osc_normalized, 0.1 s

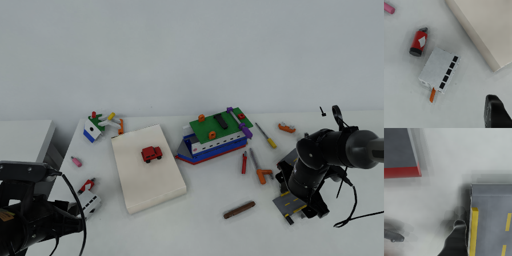R 310 -209 19, 2 -8 -100, -92 -40 1, 68. L 228 269 177, 61 -9 -78, -14 -99 1, 15. Camera 37 36 585, 68 1 -73, -1 -100 -3

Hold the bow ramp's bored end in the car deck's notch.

[-0.004, -0.001, -0.001, 0.000, 0.000, 0.000, -0.36, 0.000, 0.000, 0.000, 0.000, 0.000, 0.000, 0.69]
